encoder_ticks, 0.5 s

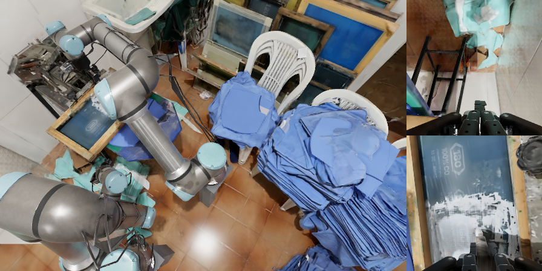R joints 82 -45 54 -83 -92 82, 720 -231 121, -28 1 -96, 96 0 -28, 19. L joints 25 -72 156 -191 -48 -64, 421 78 28, 71 7 -70, -10 99 0, 0. Camera -167 22 1081, 26 -33 -91, -79 -61 0
2979,1538,2667,1101,1003,2983,19,2329,1225,3819,-128,1503,1316,0

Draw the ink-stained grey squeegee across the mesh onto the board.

3003,1393,2895,940,943,2622,0,2329,1225,3819,-128,1503,1316,0
